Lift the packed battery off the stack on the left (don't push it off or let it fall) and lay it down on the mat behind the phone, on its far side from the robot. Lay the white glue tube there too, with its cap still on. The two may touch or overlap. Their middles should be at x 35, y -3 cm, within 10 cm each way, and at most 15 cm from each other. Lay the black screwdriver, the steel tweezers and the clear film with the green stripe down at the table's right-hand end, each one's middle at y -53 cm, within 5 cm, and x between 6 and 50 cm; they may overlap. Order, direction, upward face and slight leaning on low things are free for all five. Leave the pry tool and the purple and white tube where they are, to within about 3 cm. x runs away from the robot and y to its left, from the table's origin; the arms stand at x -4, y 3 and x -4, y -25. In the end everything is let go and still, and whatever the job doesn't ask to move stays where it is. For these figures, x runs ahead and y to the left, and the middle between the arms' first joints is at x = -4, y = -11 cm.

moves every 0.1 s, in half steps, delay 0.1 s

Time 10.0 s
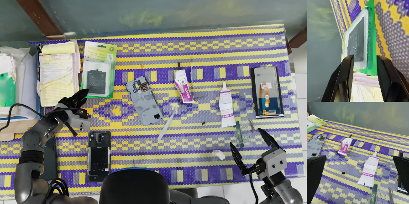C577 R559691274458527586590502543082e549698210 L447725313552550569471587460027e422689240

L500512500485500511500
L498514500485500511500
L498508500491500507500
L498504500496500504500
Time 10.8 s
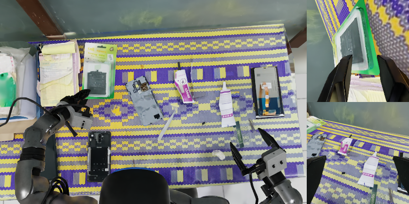C577 R559691274458527586590502543082e549698210 L447728313549560563464580451031e422688241

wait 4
L482494476
L464486455498500502500
L471482459
L479448466492502505500
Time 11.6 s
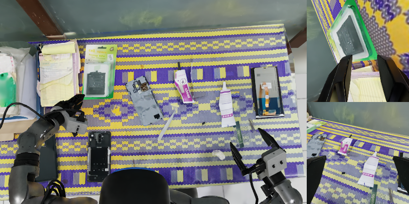C577 R559691274458527586590502543082e549698210 L442728308547563562463578449031e419685237

L473420461479500514500
L475434466472504522500
L490466477472508522500
L488496481470510523500
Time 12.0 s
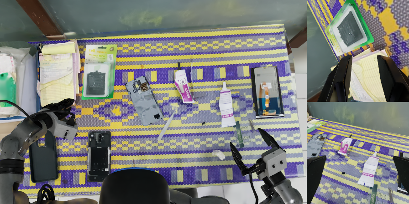C577 R559691274458527586590502543082e549698210 L437718302541573555456569442031e415675234

L482510474465512529500
L476516474465512529500
L474520472465512531500
L474524472465512529500
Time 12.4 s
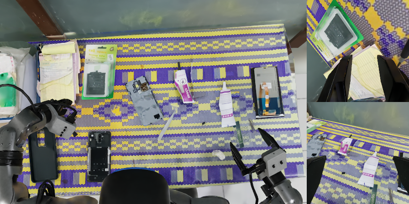C577 R559691274458527586590502543082e549698210 L435716300532587539442550436031e416672238

L476524472465512529500
L476522474467510527500
L478518474472508526500
L482516478476506522500
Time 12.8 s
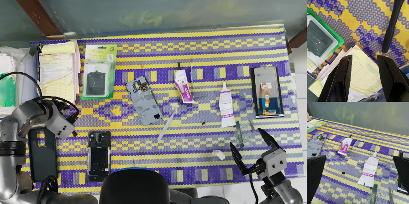C577 R559691274458527586590502543082e549698210 L431718296516597517429524434031e417673244

L489512485485504513500
L491510489485504511500
L487510489485506513500
L487510489483506515500e506486519
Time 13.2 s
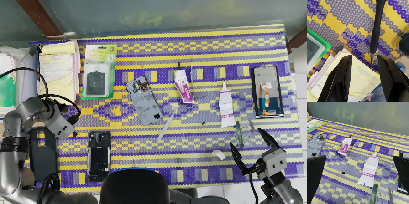C577 R559691274458527586590502543082e549698210 L429719294508599507425511435031e418673247

L485512487482506517500e505482516
L491512487487504511500
L495514488492500503500
L497506494
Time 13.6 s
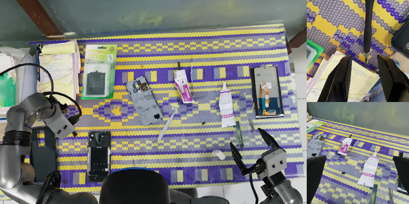C577 R559691274458527586590502543082e549698210 L427720292501600500422501437031e419671250

L498504498
L498504498
L498504498
hold
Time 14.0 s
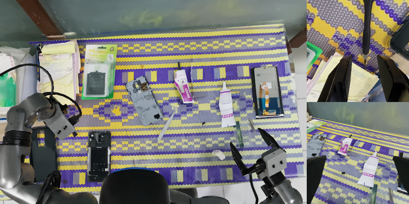C577 R559691274458527586590502543082e549698210 L427720292501600499422500437031e419671250

hold
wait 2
L496530496
L495560490
L495558490
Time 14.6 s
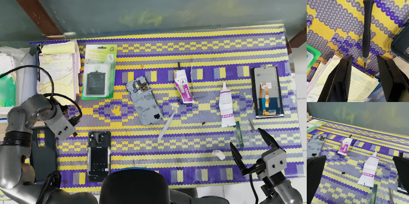C577 R559691274458527586590502543082e549698210 L427724291502600498423500437031e419672249

L496544498
L500538502
L500530502
L498520500
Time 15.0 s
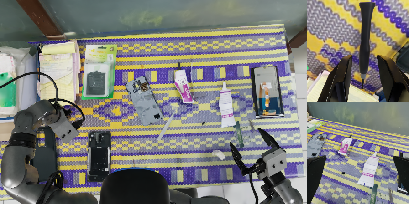C577 R559691274458527586590502543082e549698210 L427732290501600499423500436031e420675249

L498510500500502502494
L500506500498502502494
L500502500498502502487
L502500500500500500487
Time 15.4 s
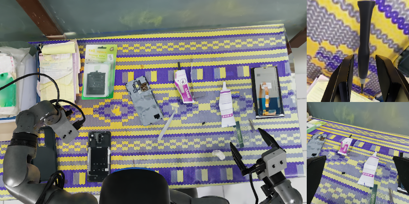C577 R559691274458527586590502543082e549698210 L426734290500600499423499437025e420676249

L502500500500502500487
L504500500500502500490
L500500500500500500492
L502500500500500500495
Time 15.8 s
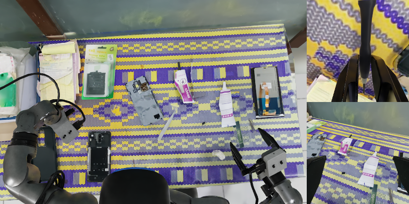C577 R559691274458527586590502543082e549698210 L426734290500600498422499437014e420676250

L502500500500500500495
L507494495500500500504
L511488487
L516464481
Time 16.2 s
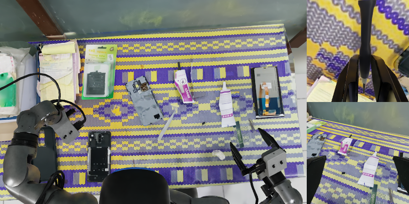C577 R559691274458527586590502543082e549698210 L427734289500600498422499437014e420676249

L518438481
L515452489
L512476495
L506494501
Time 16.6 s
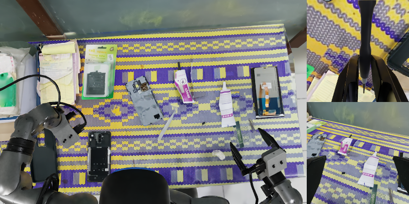C577 R559691274458527586590502543082e549698210 L429727287499600498422498438014e418672246

L500496500
hold
hold
hold
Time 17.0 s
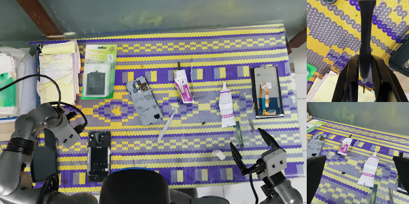C577 R559691274458527586590502543082e549698210 L430727287500600498422499438014e418672246

hold
hold
hold
L529494495
L557488491500496500500
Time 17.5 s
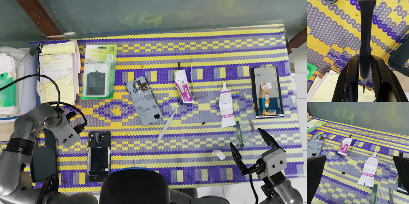C577 R559691274458527586590502543082e549698210 L430726286500600498422499437014e418672245

L579484487
L563486492
L565488490500496498500
L571484490500494498500
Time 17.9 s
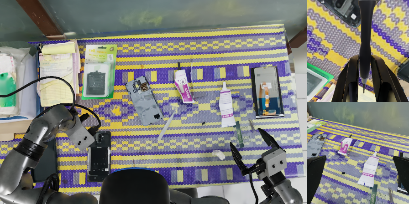C577 R559691274458527586590502543082e549698210 L441724284500600498423499436014e418673246

L583482489502494498500e513502531
L561486491e511492529
L560494483498496502500
L570498478496496500500
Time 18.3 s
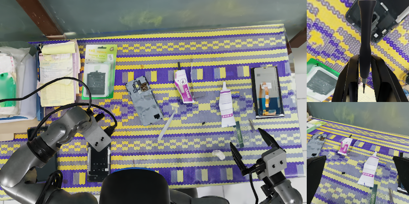C577 R559691274458527586590502543082e549698210 L452720284500600500425500434014e420673250

L580492483500496502500
L555492491502494504500
L555496491502494502500e534496543
L561500487502494502500e544492550
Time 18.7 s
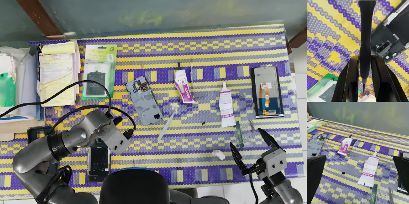C577 R559691274458527586590502543082e549698210 L465719280501600497427499432014e425676257

L578502481
L554504485500496502500
L551506488502494502500
L561506487504492502500e565492542
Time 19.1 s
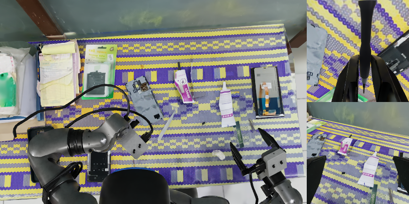C577 R559691274458527586590502543082e549698210 L476719278501600497428499430014e434676266

L580506485504494500500e584490546
L551508490504492502500
L549514488500494502500
L561516489502494502500
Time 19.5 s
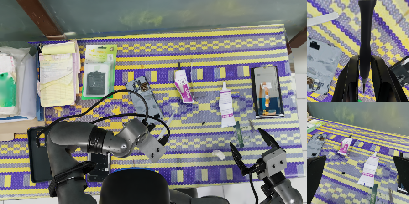C577 R559691274458527586590502543082e549698210 L488720274500600497432498427014e447675273

L579516487504496500500e591494516
L556510497506494501500e567486510
L551514490504494502500
L562520485504494500500
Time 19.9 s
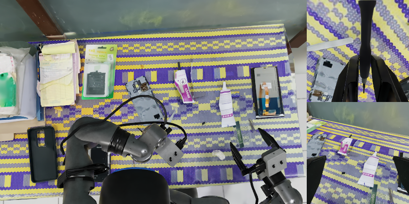C577 R559691274458527586590502543082e549698210 L500722272500600497433498425014e460675275

L578520485504494500500
L557514495506494501500
L555516495504494500500e560496485
L557516491504496498500e558494481
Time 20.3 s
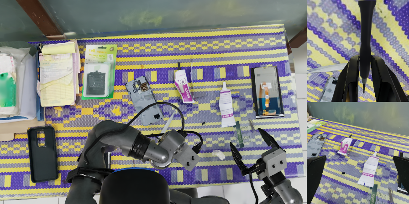C577 R559691274458527586590502543082e549698210 L511725269500600497436498423014e472676273

L560516485
L549514492504496500500
L540510498506498501500
L526506500
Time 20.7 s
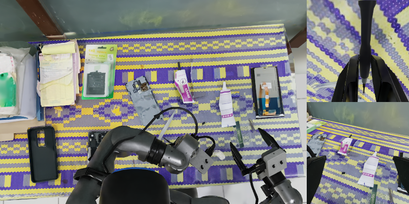C577 R559691274458527586590502543082e549698210 L520728266500600497438498421014e481676269

L518510502
L516514501
L518516498
L516512499
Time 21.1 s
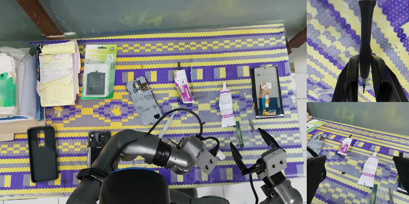C577 R559691274458527586590502543082e549698210 L523730266499600497439497421014e484677267

L516512499
L514510499
L512508499
L508506501
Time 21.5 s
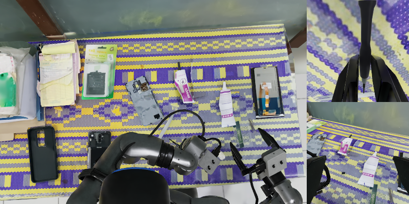C577 R559691274458527586590502543082e549698210 L524732265499600497440497420014e485679266

L508508501
L508506499504504498517
L508502501504504498516
L506500501504504498510
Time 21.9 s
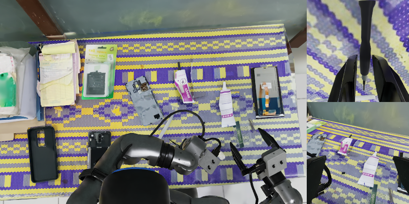C577 R559691274458527586590502543082e549698210 L525733265499600497440497420023e486679265

L506500501504504498500
L506500501506504499500
L506500501506504499500
L506498501504504498500
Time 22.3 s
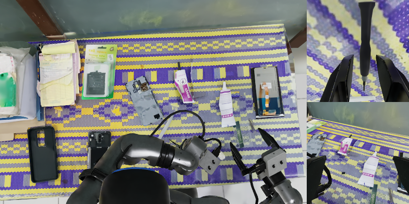C577 R559691274458527586590502543082e549698210 L525733265499600497439498420028e486679265

L504498500
hold
hold
hold
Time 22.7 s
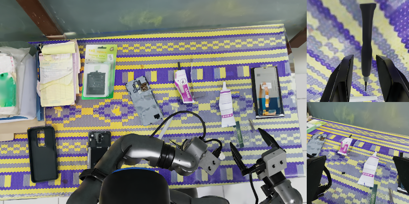C577 R559691274458527586590502543082e549698210 L525733265500600499438499421028e486679265

hold
L498476500
L494452499
L470446501
L444456503
L429462504
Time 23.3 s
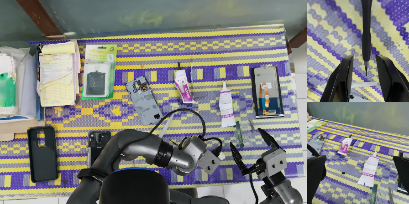C577 R559691274458527586590502543082e549698210 L523726267500600501438501422028e484675268

L450472498
L450472498
L442470503
L427464508
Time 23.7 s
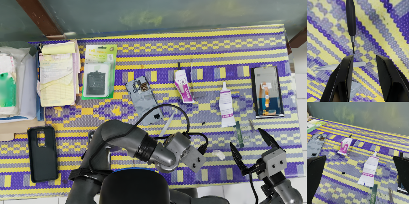C577 R559691274458527586590502543082e549698210 L512721268500600500438500422028e474671273

L448472501e453466514
L446476499e447468509
L436480500
L423478503496498498500
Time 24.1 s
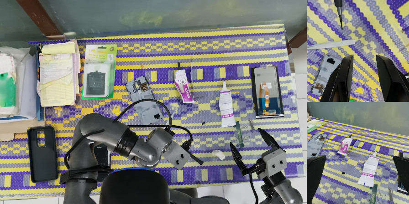C577 R559691274458527586590502543082e549698210 L500716270499600499438499421028e463666276

L448482501
L446486499
L436488500494500495500
L423488503494496495500
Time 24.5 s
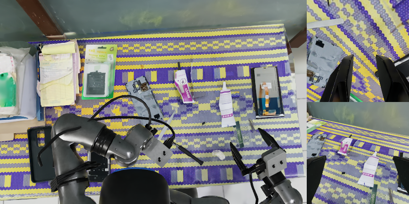C577 R559691274458527586590502543082e549698210 L489713272501600499439500420028e450663275

L428488500494500495500e408474456
L428490500494502495500e411470444
L426492499492502495500
L450498496492504495500
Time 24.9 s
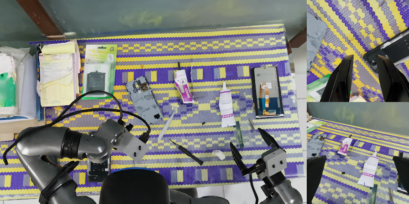C577 R559691274458527586590502543082e549698210 L476711274503600498442501418028e434660268

L450498496494504495500
L438496500494500495500
L421494505494496497500
L447494505
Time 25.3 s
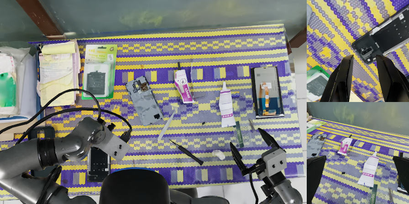C577 R559691274458527586590502543082e549698210 L464710273506600495443500418028e422658256

L447494505498502496500
L435494506496500496500
L423492507496496496500
L445494505
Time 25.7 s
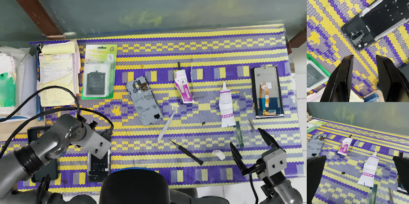C577 R559691274458527586590502543082e549698210 L452709274508599494443500418028e417655244

L451494504496498496500
L456496502496498496500
L456496502496496496500
L464498501496496496500
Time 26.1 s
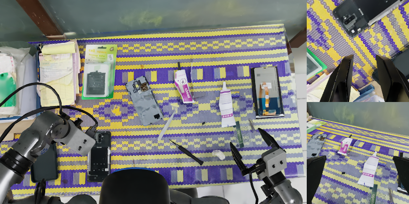C577 R559691274458527586590502543082e549698210 L444708276509599494443500418028e416654239

L470498499496496496500
L476498498496496496500
L482498498496496496500
L484498497496494498500
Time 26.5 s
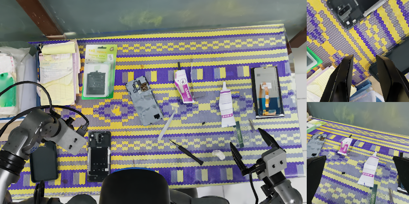C577 R559691274458527586590502543082e549698210 L438708276510599493443500418028e416654238

L484498497498494498500
L484498497498494496500
L484498499498496496500
L490498499498496496500
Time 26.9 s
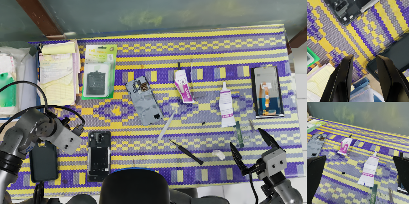C577 R559691274458527586590502543082e549698210 L435708276510599493443500418028e416654237

L494498497498496496500
L498498496496494498500
L498498496496494498500
L498498498498494498500
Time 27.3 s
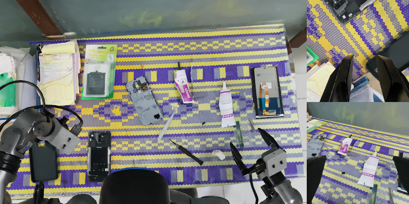C577 R559691274458527586590502543082e549698210 L434708276510599492443499418028e416654237

hold
hold
hold
hold
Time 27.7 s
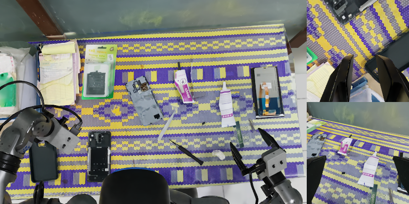C577 R559691274458527586590502543082e549698210 L435707276511599492444499417028e416654237

hold
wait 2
R499502512494502497500
R500504524488504495500
R497508532487506493500
